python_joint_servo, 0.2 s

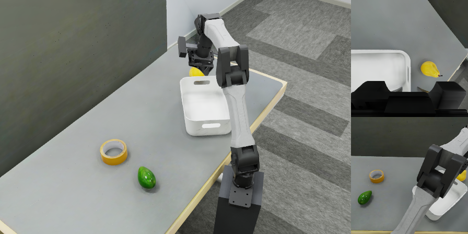R joints -62 133 134 -78 -9 -80, 215 -443 134, 25 -12 -96, 30 -93 20, 42. Camera 45 759 979, 18 -71 -68, -97 -25 0
arm.servo_j([-1.085, 2.317, 2.331, -1.355, -0.157, -1.396])
arm.gripper.move(0.042)

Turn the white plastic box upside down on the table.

arm.servo_j([-1.085, 2.316, 2.319, -1.347, -0.162, -1.403])
